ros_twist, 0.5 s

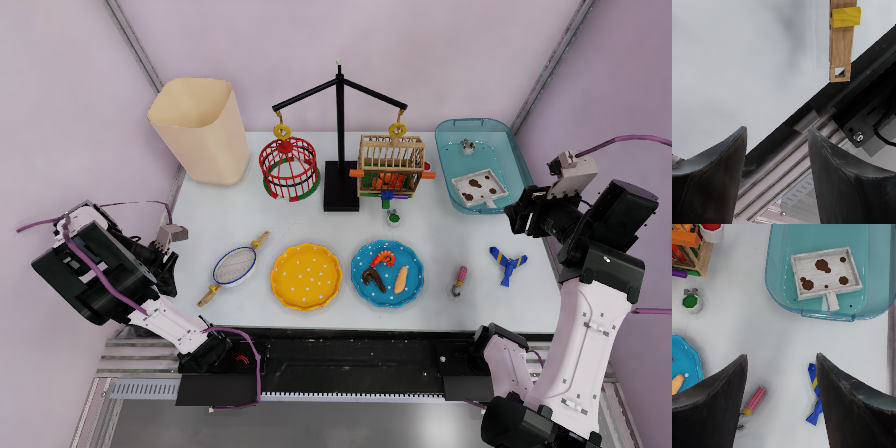R 254 -349 285, 90 13 -41, 15 -99 1, 48. L 155 448 81, -3 -45 -89, -56 -73 39, 43. Camera -123 9 849, 51 3 -86, 1 -100 -3

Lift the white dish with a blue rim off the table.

right_twist: {linear: {x: 0.000, y: 0.000, z: 0.000}, angular: {x: 0.00, y: 0.00, z: 0.00}}
right_gripper: {position: 0.049}
left_twist: {linear: {x: -0.008, y: -0.066, z: 0.002}, angular: {x: -0.21, y: -0.28, z: 0.24}}
left_gripper: {position: 0.044}
